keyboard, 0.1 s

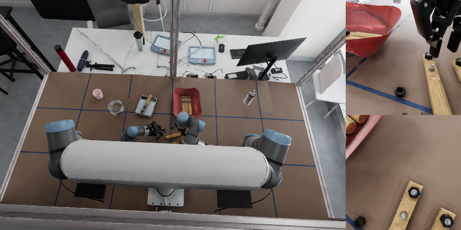R 89 1528 553, 0 100 0, 64 0 -77, 41. L -45 1561 576, 75 61 23, 30 0 -95, 21. Camera 1609, 1 91 42, 100 -2 0

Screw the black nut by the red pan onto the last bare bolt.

R> s5 q9 x1 L> x1
